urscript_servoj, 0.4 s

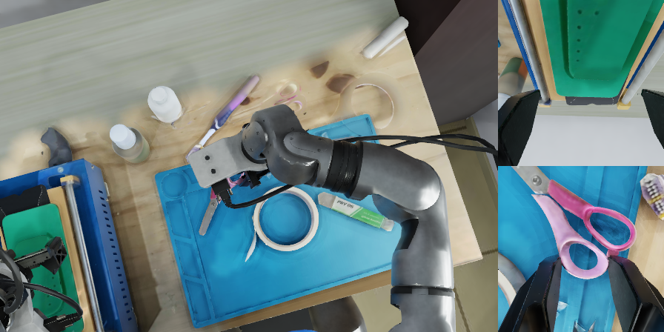R joints -90 -37 63 7 23 51 69, 298 -13 27, -6 33 -94, 99 13 -1, 33. L joints -157 100 -123 14 1 -86 -73, 247 270 160, 41 2 -91, -5 100 -1, 79. Camera 165 8 760, 18 -5 -98, -29 -96 0
servoj([-1.5646, -0.6409, 1.1059, 0.1268, 0.3947, 0.8872, 1.1998]) # right
rq_move(153) # right
servoj([-2.7349, 1.7371, -2.1412, 0.2399, 0.0209, -1.5055, -1.2730]) # left
rq_move(9) # left

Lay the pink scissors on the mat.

servoj([-1.5379, -0.6280, 1.1143, 0.1319, 0.3864, 0.8672, 1.1779]) # right
rq_move(30) # right
rq_move(7) # left
